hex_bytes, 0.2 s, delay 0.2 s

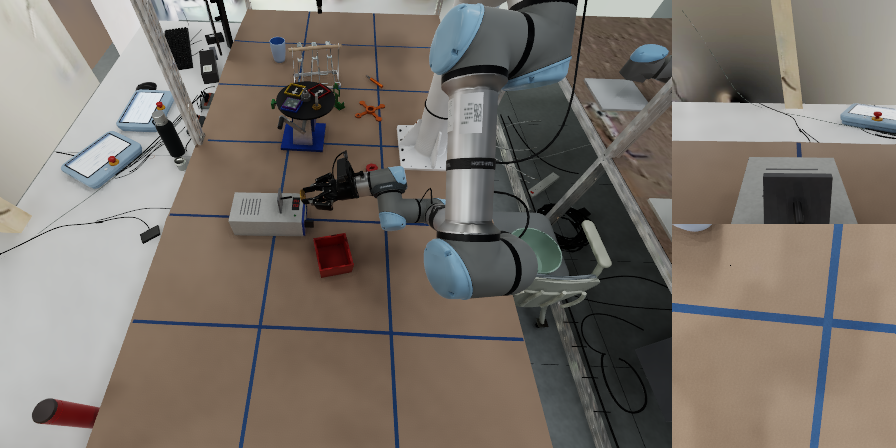R -74 851 1883, 4 100 -2, -7 3 100, 87. L -87 888 701, -95 31 1, 1 0 100, 45. Camera 1048, 1 83 55, 100 -1 0

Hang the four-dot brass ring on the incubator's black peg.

80080080080080080001B80D7FF860800800800F0E
